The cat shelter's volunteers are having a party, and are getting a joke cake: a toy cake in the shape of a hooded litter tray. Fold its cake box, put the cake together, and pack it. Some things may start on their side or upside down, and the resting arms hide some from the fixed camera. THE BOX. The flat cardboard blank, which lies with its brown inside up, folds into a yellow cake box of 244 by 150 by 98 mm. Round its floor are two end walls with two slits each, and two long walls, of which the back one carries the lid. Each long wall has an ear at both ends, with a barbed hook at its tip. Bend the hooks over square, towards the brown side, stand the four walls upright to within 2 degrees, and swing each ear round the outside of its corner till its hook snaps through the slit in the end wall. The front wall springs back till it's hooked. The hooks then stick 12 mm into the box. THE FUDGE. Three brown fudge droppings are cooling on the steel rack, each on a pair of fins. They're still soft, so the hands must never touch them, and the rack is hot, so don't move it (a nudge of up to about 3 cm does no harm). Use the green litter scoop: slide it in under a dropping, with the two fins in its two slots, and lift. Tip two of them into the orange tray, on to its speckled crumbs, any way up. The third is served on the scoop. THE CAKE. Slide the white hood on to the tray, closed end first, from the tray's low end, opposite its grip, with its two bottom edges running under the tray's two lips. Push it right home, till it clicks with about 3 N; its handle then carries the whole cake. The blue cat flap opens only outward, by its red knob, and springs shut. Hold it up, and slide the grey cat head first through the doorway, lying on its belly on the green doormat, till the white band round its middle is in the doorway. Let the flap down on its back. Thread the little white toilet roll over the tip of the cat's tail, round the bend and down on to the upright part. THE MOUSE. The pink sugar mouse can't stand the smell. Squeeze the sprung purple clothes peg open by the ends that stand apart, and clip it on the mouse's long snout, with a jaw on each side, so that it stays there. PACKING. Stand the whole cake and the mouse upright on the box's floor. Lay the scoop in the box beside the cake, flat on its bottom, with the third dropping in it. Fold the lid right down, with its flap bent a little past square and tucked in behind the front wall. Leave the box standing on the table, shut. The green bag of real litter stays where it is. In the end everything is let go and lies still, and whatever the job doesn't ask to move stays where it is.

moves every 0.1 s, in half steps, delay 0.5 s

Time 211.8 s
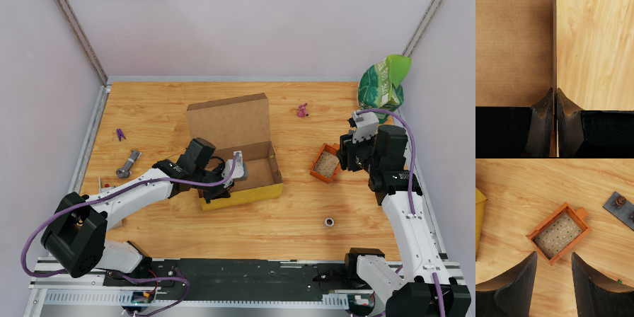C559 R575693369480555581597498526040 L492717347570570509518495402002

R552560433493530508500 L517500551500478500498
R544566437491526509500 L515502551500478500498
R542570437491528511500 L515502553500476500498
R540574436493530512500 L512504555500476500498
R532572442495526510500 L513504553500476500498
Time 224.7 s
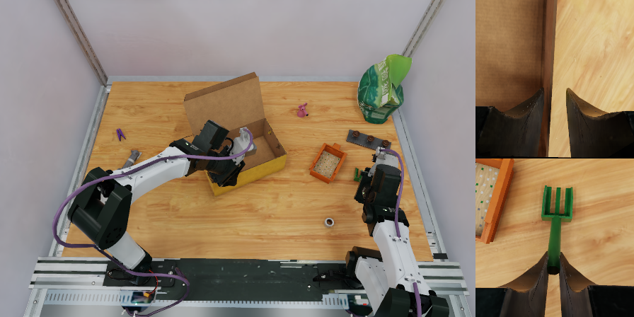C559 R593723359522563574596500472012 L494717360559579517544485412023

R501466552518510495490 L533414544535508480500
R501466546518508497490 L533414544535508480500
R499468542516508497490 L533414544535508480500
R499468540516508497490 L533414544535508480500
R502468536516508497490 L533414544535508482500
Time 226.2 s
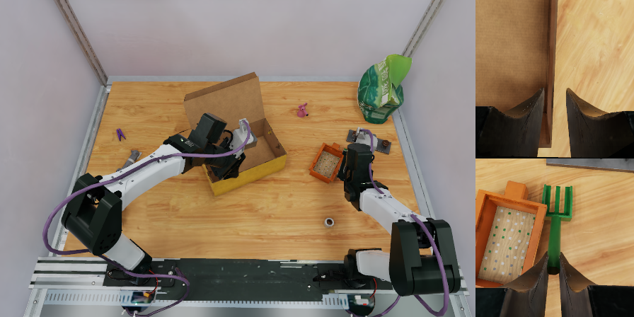C559 R587725375526559577595498469012 L496709362563574522543489410023

R505472518510504497490 L505484512510502497500
R505472518510504497490 L505486512508500497500
R505472518510504499490 L505486510508502497500
R505472518510504499490 L505486508508502497500
R505472518510504499490 L505486508508502499500
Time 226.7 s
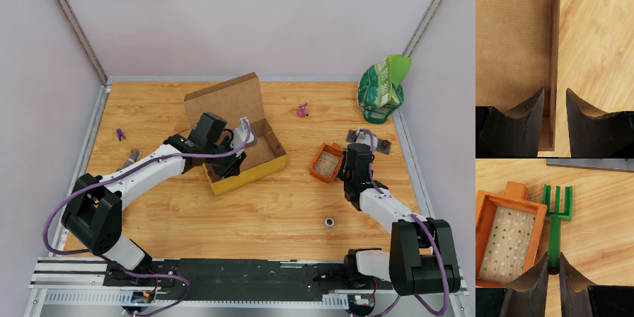C559 R587725375526559577595499469012 L497708364565573524542492410023

R505472518510504497490 L505486508508502499500
R505472518510504497490 L505486508506500498500
R505474516510504499490 L505486508506500498500
R505478514510504499490 L505486508506500498500
R505478514510504499490 L505486508506500496500
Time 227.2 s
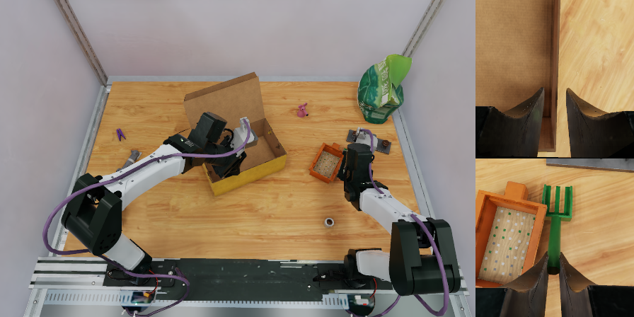C559 R587725375526559577595499469012 L497708364565572524542492410023

R505478514510504499490 L503486510506500498500
R505478514510504499490 L505486510506500498500
R505478514510504499490 L505486508506500498500
R505480512508504499490 L505488508506500498500
R503480512508504499490 L503488508506500498500
R503482510506504498490 L503488508506500498500
R501486508506502498490 L503488508506500498500
R501486508 L503488508506500498500
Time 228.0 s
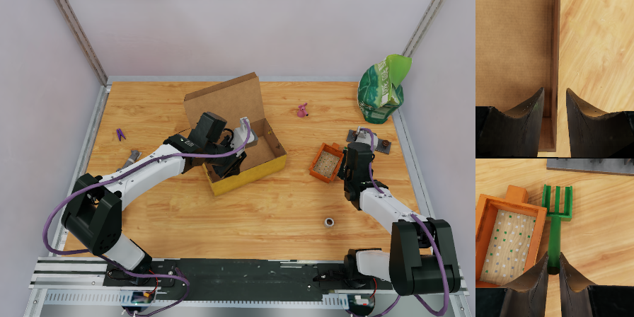C559 R587724376526558577595499468012 L497708364565572524542493409023

R502488506 L503488508506500498500
R502490506 L503488508506500498500
R502490506 L503490508506500498500
R502490506 L503492508
R502490506 L502496506
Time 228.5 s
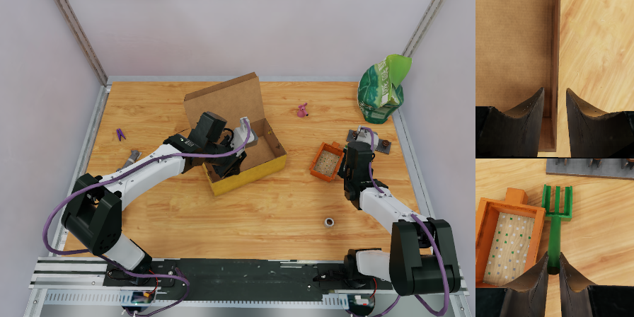C559 R588723377528556578595499467012 L497708364565572524542493409023

R502490506 L500498504
R502490504
R502492504
R502492504
R500492504
R500492504
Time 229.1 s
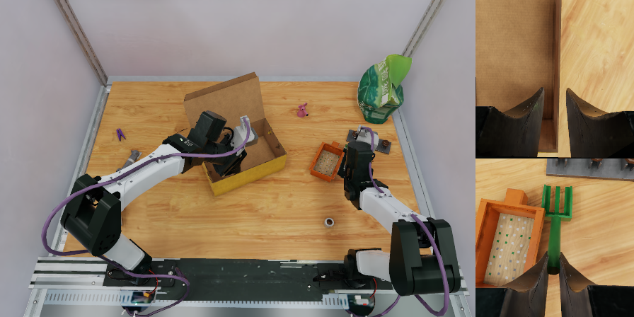C559 R588722377528556578594499467012 L498707365566571525541494409023

R502492504
R500494504
R500494502
R502494502
R502494502
R500494502
R500494502
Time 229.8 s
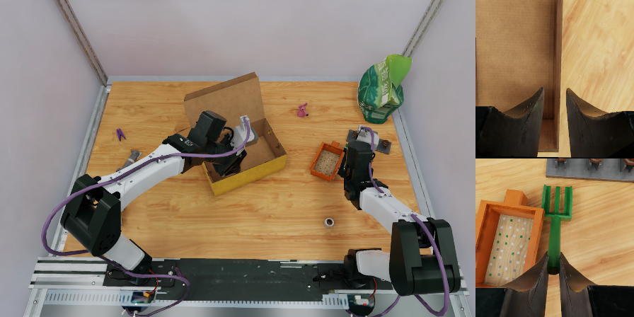C559 R588722377528556578594499467012 L498707365565571526542495409023

R500494502
R500494502
R500494502
R500494502
R502494502
R502494502
R500494502
R500496502
R500496502
R502496504
R503496508
R507498516500500500490
R509500523498502500490
R507504520
R507508516
R511508513
R513508515494500500490
R513508511
R511508509
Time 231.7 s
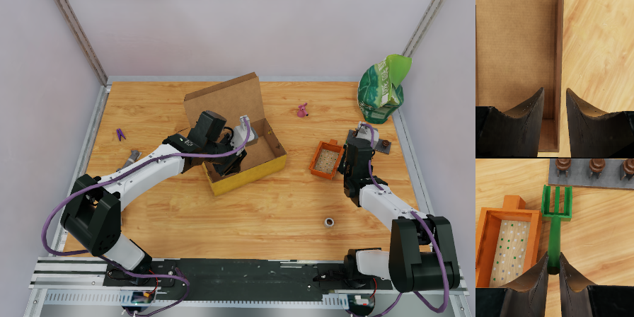C559 R588720381528554579594499467012 L498707365565571526542495409023

R510516503494500502490
R508522499492500501490
R508522497492500501490
R506518494492498501490
R506516494492498501490
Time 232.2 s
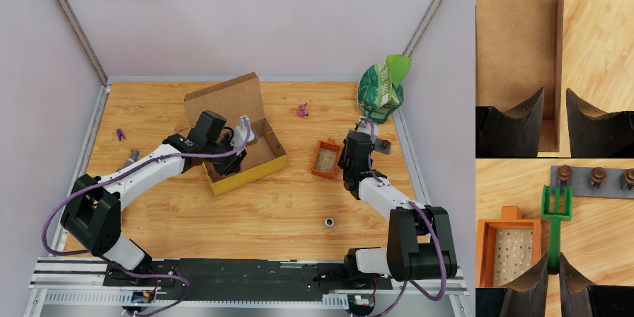C559 R588719384529553579594500466012 L498706365565571526542495409023

R506516494492498501490
R507518492492498501490
R505520490492498501490
R505522490490498501490
R505522490490498501490
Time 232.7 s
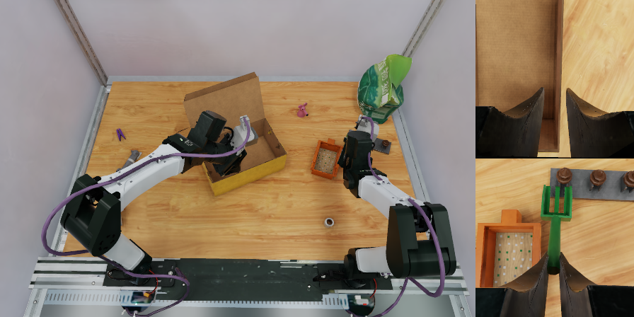C559 R589719385529554579594500465012 L498706365565571526542495409023

R505522490492498501490
R505522488490498501490
R505522488490498501490
R505522488490498501490
R507524488490498501490
R509526489490498501490
R511530487490498501490
R509532487492496501490
R509532487492496499490
R507532484492496499490
R503534482490496499490
R503536480490496499490
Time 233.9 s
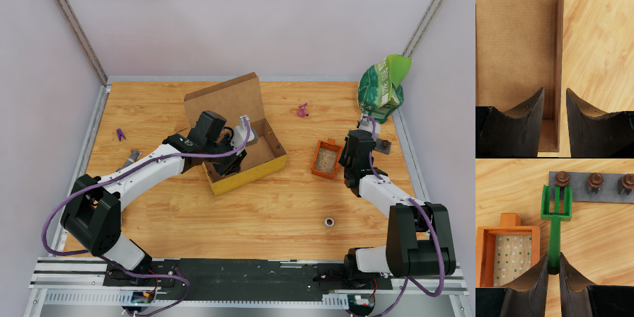C559 R590719385530554579594500465012 L498706365565571526542495409023

R503536480490496499490
R503536480488496499490
R501536478488496499490
R501536478488496499490
R501536478488496499490
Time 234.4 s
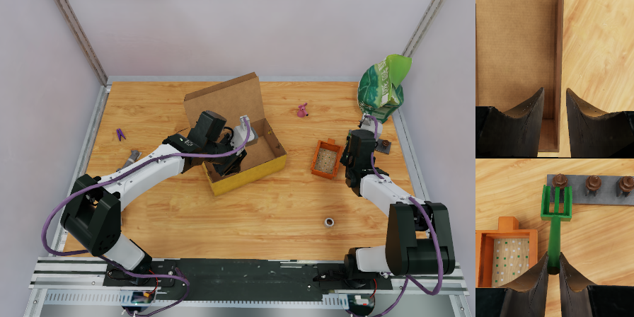C559 R591719386530553579593501464012 L498706365565571526542495409023

R501536478488496499490
R501536478488496499490
R501536478488496499490
R501534480488496499490
R501534480488496499490
R501532480486498499490
R501532480486498499490
R501530480486500499490
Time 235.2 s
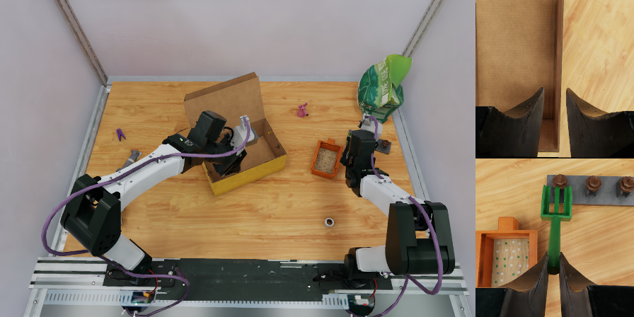C559 R591719386530552580594501465012 L498706365565571526542495409023

R501530480486500501490
R501530478486500501490
R499530480486500501490
R501530480486500501490
R501530480486500501490
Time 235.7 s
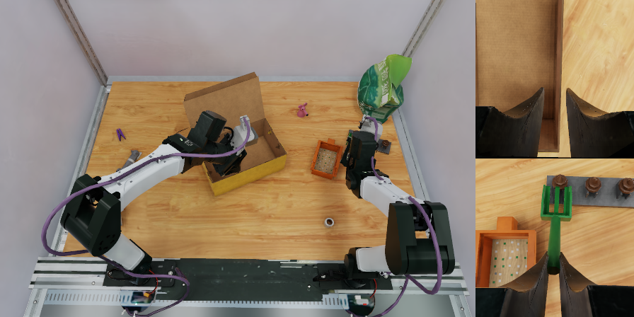C559 R591719386529552581594501466012 L498706365565571526542495409023

R501530480486500501490
R501530480486500501490
R501532480486500501490
R501534480486500499490
R503538482486500499490
R503542482486500499490
R503542482488500501490
R501540482488500501490
R501534482488498501490
R499530482488498501490
R499530482486498501490
R499530480486500499490
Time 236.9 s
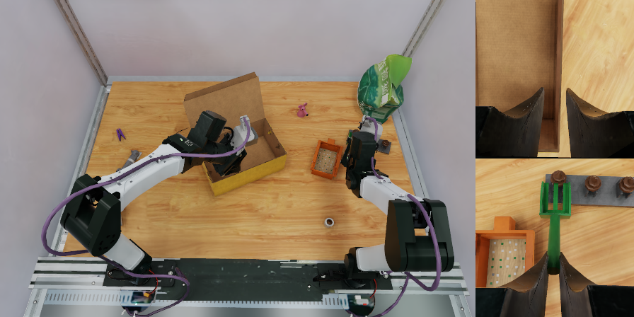C559 R592721386529552580594500465012 L498706365565571526542495409023

R497528480486500499490
R497528480488500499490
R497528482488498501490
R497528482488498501490
R497528482486498501490
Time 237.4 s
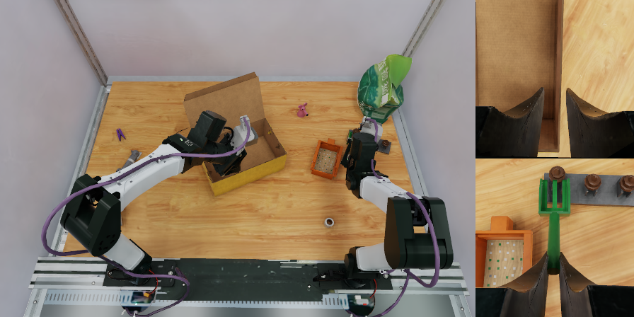C559 R592722386529552580594501465012 L498706365565571526542495409023

R497528480486500499490
R497528480486500499490
R497528480486500499490
R497528482486498501490
R497528482486498501490
R497528482488498501490
R497528484488498501490
R497528488488500499490
R497528488488500499490
R497528486486500499490
R497526486486498501490
R495522486488498501490
R495522486488498501490
R497520486488498501490
R497520486488498499490
R497520486488500499490
R497520486488500499490
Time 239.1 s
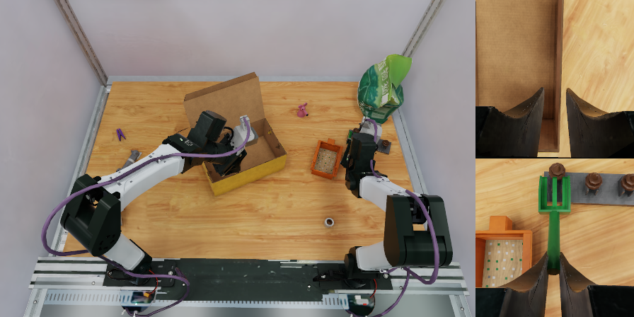C559 R592723387529552580594501465013 L498706365565571526542495409023

R497520486488498501490
R495520486488498501490
R495520486488498501490
R497520486488500501490
R497520486488500499490
R497520486488500501490
R497518488488498501490
R497518490488498501490
R498516494488498501490
R502514498490500499490
R504512504488500499490
R506510506488500499490
R507510510490500501490
R509510513490498501490
R509510515490498501490
R509500523
R508480533
R508480531
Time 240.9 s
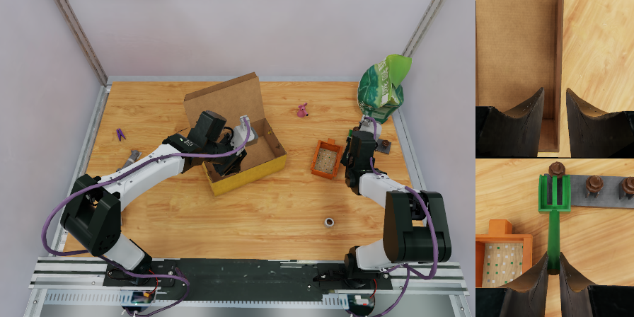C559 R593723388530553580594500465012 L498706365565571526542495409023

R506476524
R505472520
R503464516
R503456516506500498490
R501448514512500497490
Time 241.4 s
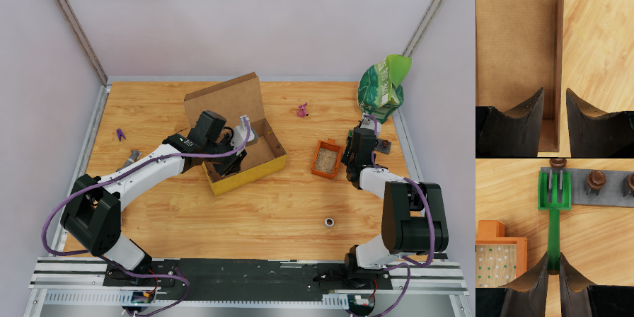C559 R594727390528558576594499466012 L498706365565571526542495409023

R501442510518500495490
R499440510522500493490
R499440510527500492490
R499448512525500492490
R501452518522502493490
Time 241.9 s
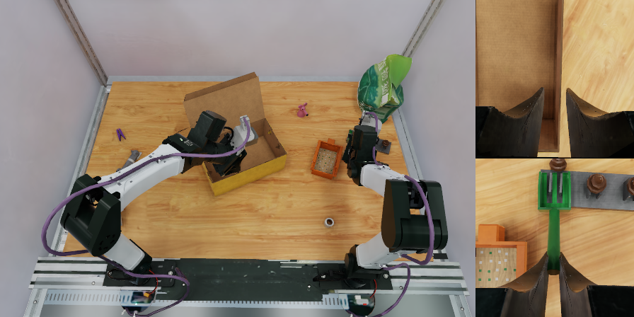C559 R594726390528560575594498466012 L498706365565571526542495409023

R503448522522502493490
R502448524520502495490
R503448522520502495490
R503450522520502495490
R503450522520502495490
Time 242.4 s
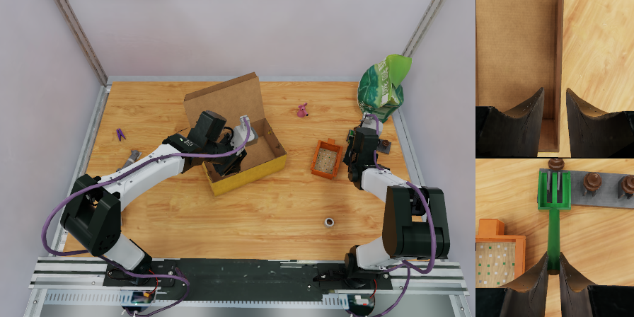C559 R595725388528558577594498467012 L498706365565571526542495409023

R501450522520502495490
R501450522520502495490
R501450520520502495490
R503450520520504495490
R503450520520502495490
R503450520518504495490
R503450520518504495490
R503450520520502495490
R500500500500500500490
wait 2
R496494504
R498490506
R498488506
R497486508
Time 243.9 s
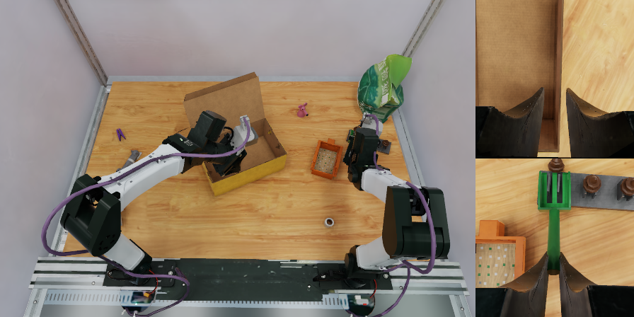C559 R595725389528557577594498467012 L498706365565571526542495409023

R497482510508500499490
R497474512510500499490
R497466516512500497490
R497458520516500497490
R496450524520502495490
R500442526522502495490
R500434528526502494490
R500432530526502494490
R500432530526504494490
R500440528524502496490
R500446524522502495490
R500446524520502497490
R500448524520502497490
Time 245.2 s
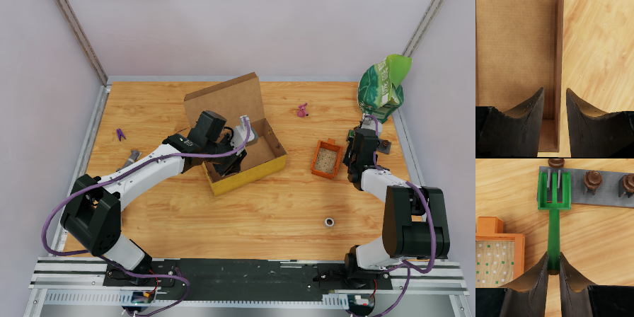C559 R595724389529557577594497467012 L498706365565571526542495409023

R501448522520502497490
R501448522520502497490
R501448522520502497490
R501448522520502497490
R501448522520502497490
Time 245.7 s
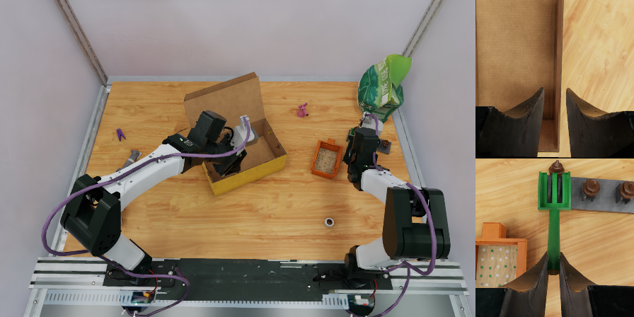C559 R595723389529555578594497467012 L498706365565571526542495409023

R501454520518502497490
R499466518514502497490
R497482512506500498490
R499492508
R500494506
R500494506
R500494506
R500494506
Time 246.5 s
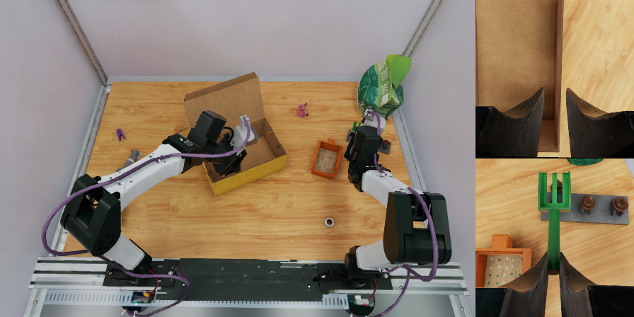C559 R595718391530549582594499466012 L498706365565571526542495409023

R500494506
R500494506
R500494506
R500498504
hold
R498506498
R498508498
R498508498
R498502496
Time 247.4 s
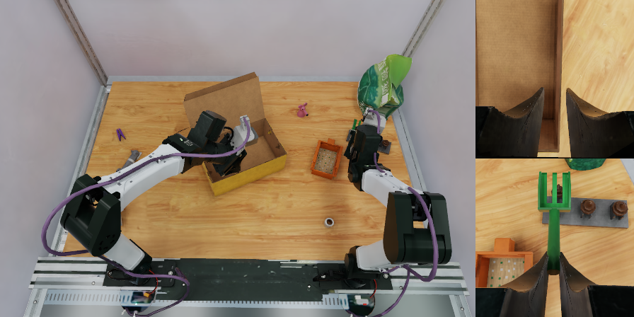C559 R595716392530547583594499466012 L498706365565571526542495409023

R498496494
R495484480492502501490
R494472466488504503490
R492462441482506507490
R491466423475508510490
R498492404469510512490
R503518390463510514490
R511546388461508514490
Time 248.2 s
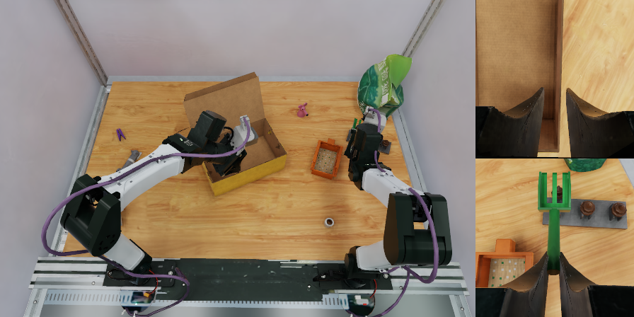C559 R594714391531548582594498466012 L498706365565571526542495409023

R515558397465506514490
R515558419471504512490
R508572434475502510490
R499580448475500510490
R499578456479500509490
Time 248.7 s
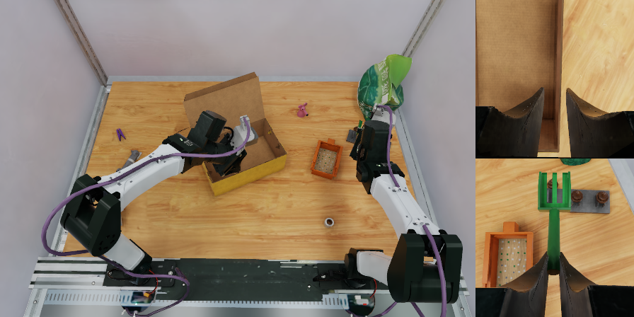C559 R594704381531554579593499464012 L498706365565571526542495409023

R500568466484500507490
R500560474488500507490
R499552482492500505490
R499548488494500506490
R501544492496500504490
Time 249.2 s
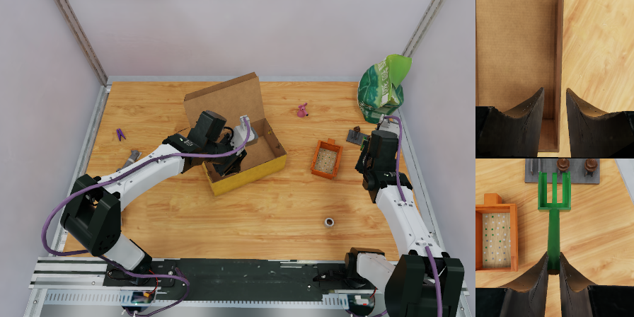C559 R596709370530562572593498463012 L498706365565571526542495409023

R501546492496500504490
R501548492494500504490
R501544490494500506490
R501538490494500504490
R501532490494500504490
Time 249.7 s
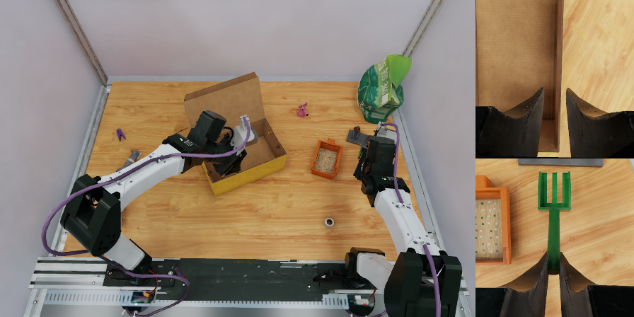C559 R596714368530565570593498463012 L498706365565571526542495409023

R501532488494500504490
R501532488492500503490
R501532486492500503490
R501532486492500503490
R501532486492500503490
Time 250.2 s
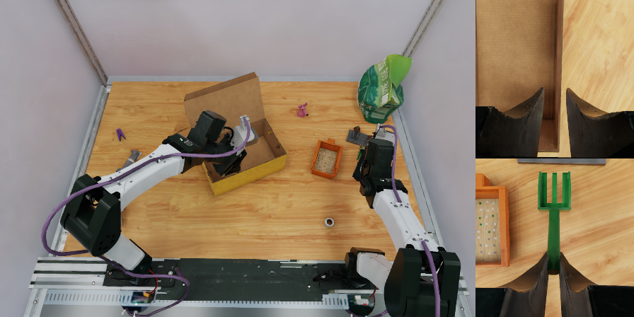C559 R596716369529564571593498463012 L498706365565571526542495409023

R501532486492500503490
R501532486492500503490
R501530488492500503490
R501522492494500504490
R498510498
R498502500
hold
R500502498
R500506496498502502490
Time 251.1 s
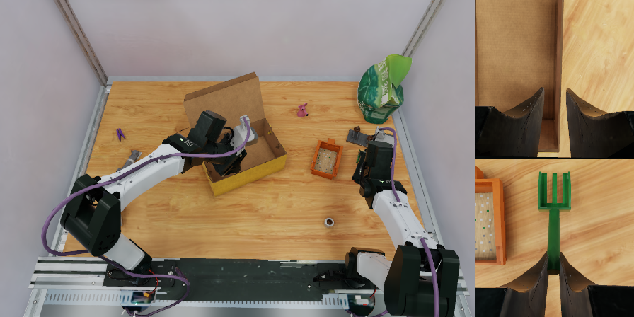C559 R596720367529567568593498463012 L498706365565571526542495409023

R502508494
R502508494
R502508494
R500506496
R498504498
R500504498
hold
R500504498
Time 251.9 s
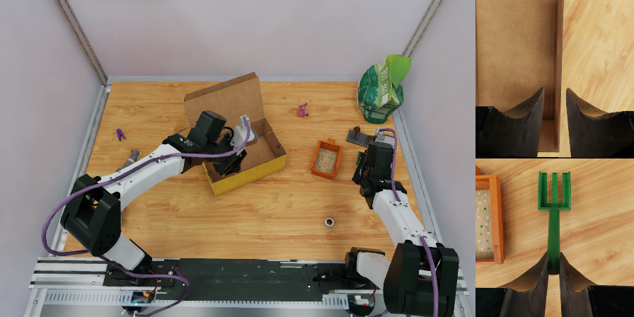C559 R596720367529568568593499462012 L498706365565571526542495409023

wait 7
R498504500
R498506500
R498514502
R498516504
R498516506
R498512506
R497506508
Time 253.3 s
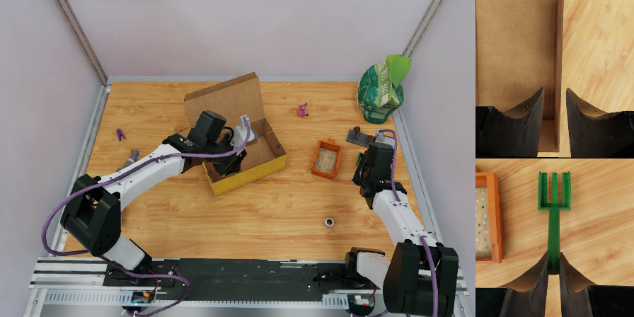C559 R596721366528568567593499462012 L498706365565571526542495409023

R497502508
R497498508
R498496506
R498496506
R498496504
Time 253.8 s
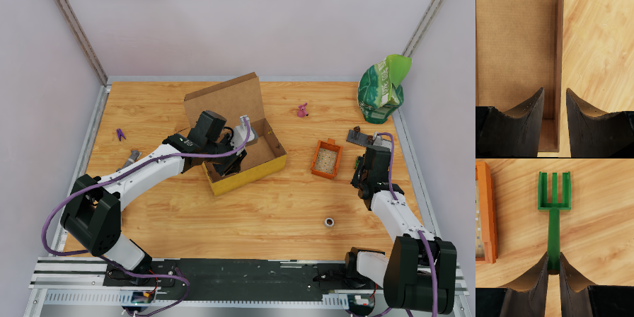C559 R596725366528569566593498462012 L498706365565571526542495409023

R498496504502500502514
R498498504502500502514
R498498502502500502513
R498498502
hold
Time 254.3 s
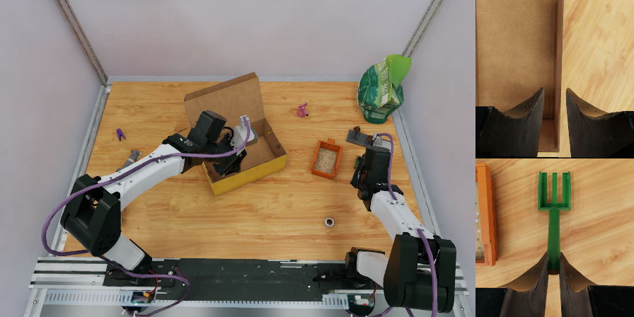C559 R596726366528569567593498462012 L498706365565571526542495409023

hold
hold
R498500500500500500500
R500500502502500500500
R500500504508500497500
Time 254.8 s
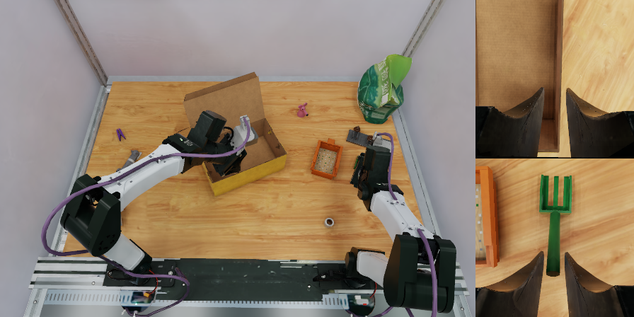C559 R596725367528568568593499463025 L498706365565571526542495409023

R501500508512502497500
R503502510514502495500
R505494516519502491500
R507488520523502489500
R507488520523502489500
R509486521523504489500
R507486520523504489500
R505486518519502489500
R503488514515502491500
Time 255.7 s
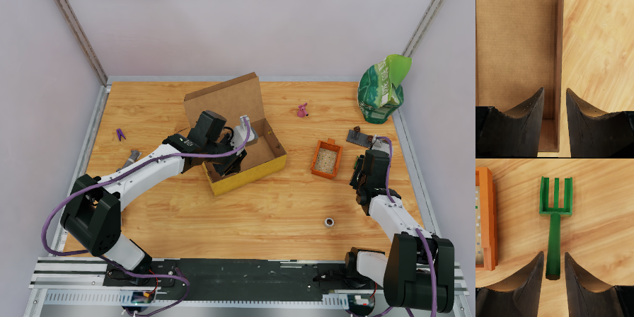C559 R597727367529564571593500462025 L498706365565571526542495409023

R501488512510500493500
R501488510509500493500
R500494506504500494500
R500496502
R498498502
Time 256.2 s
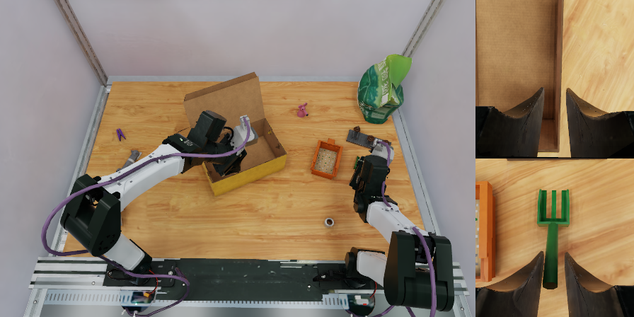C559 R598727369532555577592501460025 L498706365565571526542495409023

hold
hold
hold
hold
hold
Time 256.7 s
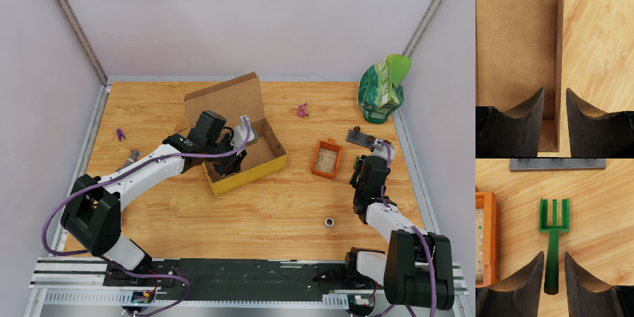C559 R598726371533551579592502460025 L498706365565571526542495409023

hold
hold
hold
hold
hold
hold
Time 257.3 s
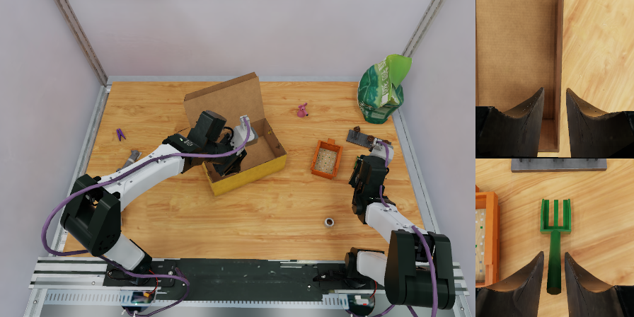C559 R598726371534551579592501460025 L498706365565571526542495409023

R498504500
R498506500
R496508498
R498506500
hold
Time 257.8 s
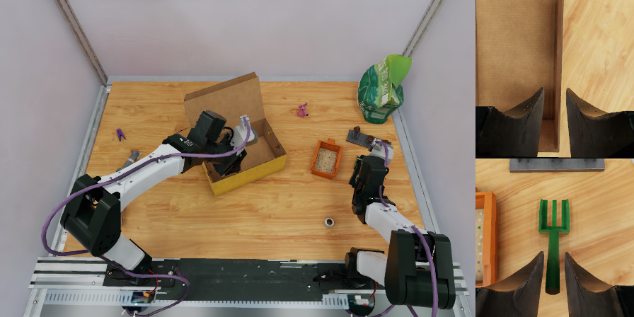C559 R598726371534551579592500460025 L498706365566571526542495409023

hold
R500498502502500500475
R500498500502500500475
R500498500500500500483
R500498500500500500488
R500498500500500500488
